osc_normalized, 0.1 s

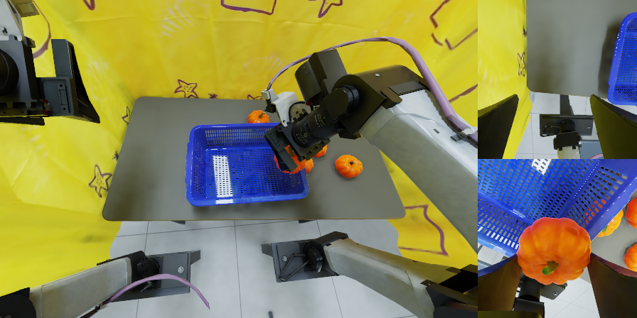R 241 -167 165, 24 15 -96, 54 -84 0, 76. L 276 275 317, 50 2 -86, 1 -100 -1, 87. Camera 59 7 564, 42 -8 -90, -9 -100 5

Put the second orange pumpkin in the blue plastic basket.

[-0.010, 0.060, -0.089, 0.005, -0.009, -0.019, 0.18, 0.000, 0.000, 0.000, 0.000, 0.000, 0.000, -1.00]
